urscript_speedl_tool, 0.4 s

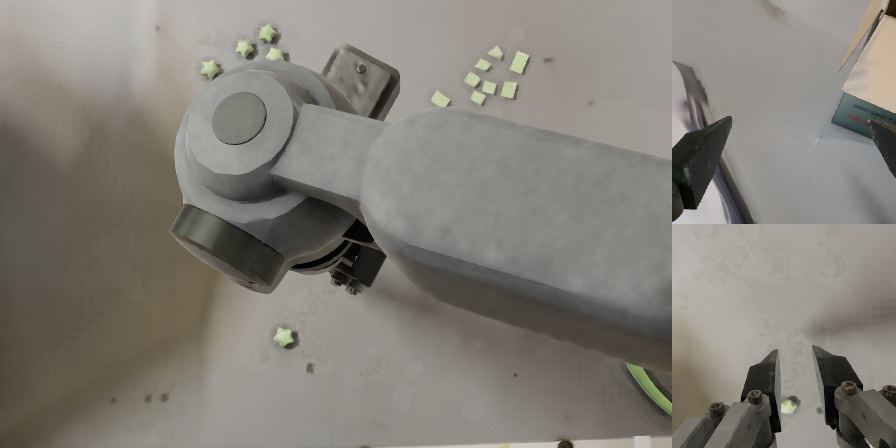R -68 819 149, 1 100 0, 88 -1 -47, 24. L -774 602 163, 41 59 70, 87 -1 -50, 88. Camera 857, -8 97 22, 100 8 0

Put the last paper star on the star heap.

speedl(in_tool([-0.060, -0.013, 0.005, 0.00, 0.02, -0.06]), a=5) # right
rq_move(183) # right
speedl(in_tool([0.000, 0.000, 0.000, 0.00, 0.00, 0.00]), a=5) # left
rq_move(0) # left
